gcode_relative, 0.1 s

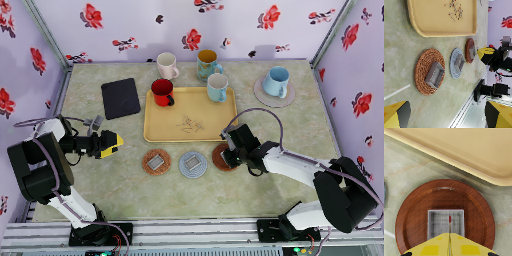R 262 -135 47, 44 23 -87, 45 -89 -1, 1. L 269 262 116, 19 -86 -47, -6 -49 87, 67. Camera -158 16 955, 51 -1 -86, -2 -100 0

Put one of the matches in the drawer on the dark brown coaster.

T1 G91 G1 X-1.8 Y-1.1 Z-4.5 A-0.6 B0.7 C0.0 S0.0
T2 G91 G1 X0.0 Y0.0 Z0.0 A0.0 B0.0 C0.0 S67.6
